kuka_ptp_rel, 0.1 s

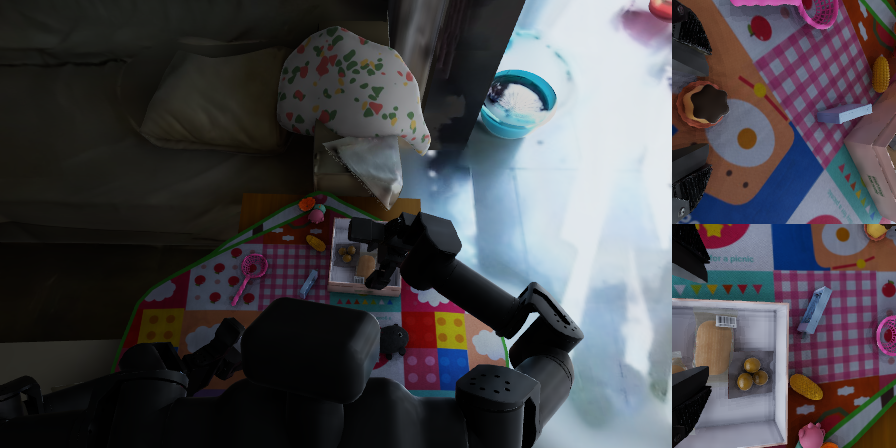R joints -40 -41 56 -111 8 57 66, 418 -107 124, 3 37 -93, 100 -6 0, 74. L joints 4 71 -54 -124 47 16 18, 254 172 29, 49 -41 -77, -64 -77 1, 61. Camera -39 -16 1307, 44 -1 -90, 1 -100 1

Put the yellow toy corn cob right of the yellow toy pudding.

R: PTP_REL {A1 0.53, A2 -1.80, A3 -0.80, A4 0.06, A5 -0.58, A6 -1.77, A7 0.20}
R: GRIP(82.0)
L: PTP_REL {A1 -1.12, A2 1.24, A3 0.67, A4 -1.88, A5 0.18, A6 2.36, A7 -1.13}
L: GRIP(61.7)
